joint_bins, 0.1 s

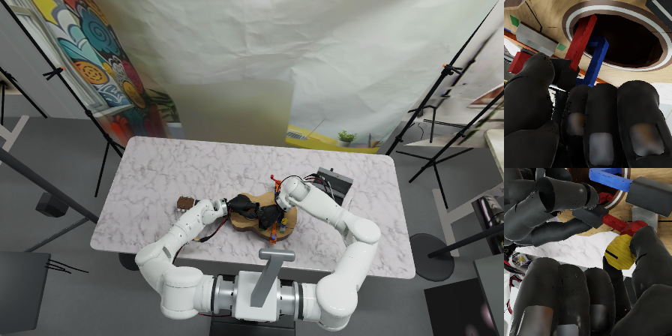R joints -22 -56 1 -82 -126 -37 -68, 369 -17 148, 0 0 -100, 57 -82 0, 25, tips 19 -136 208, 31 -155 193, 12 -122 113, 25 -126 115, 25 -115 98. L joints 63 -49 -36 -81 30 -35 -1, 402 31 121, -50 -68 -54, 81 -58 -1, 15, tips -8 153 187, 1 165 190, -9 130 109, -4 126 98, 9 126 85. Camera -80 13 1416, 50 3 -87, 7 -100 0

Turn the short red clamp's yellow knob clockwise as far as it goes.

120 137 137 114 142 117 155 0 128 128 128 128 128 128 128 128 128 128 128 128 128 128 128 128 128 128 128 128 128 128 0 128 128 128 128 128 128 128 128 128 128 128 128 128 128 128
